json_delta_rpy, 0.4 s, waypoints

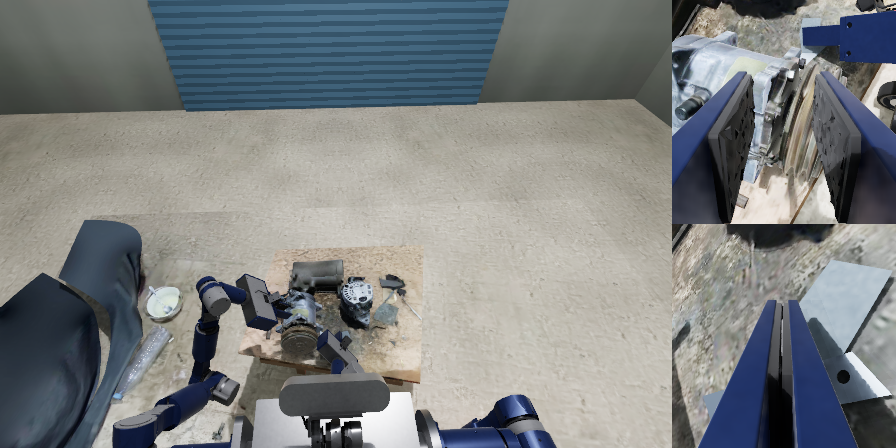R 454 -29 20, 80 -5 -60, -48 -66 -58, 0. L 440 140 236, 20 -55 -81, -94 -34 0, 24. Camera -119 6 1230, 68 -3 -73, -5 -100 0

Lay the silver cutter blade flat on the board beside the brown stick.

{"right": {"position": {"x": -13.9, "y": -0.9, "z": 13.7}, "rotation": {"roll": -0.1, "pitch": 0.9, "yaw": 0.0}}, "left": {"position": {"x": 0.0, "y": 0.0, "z": -0.1}, "grip": 0.27}}
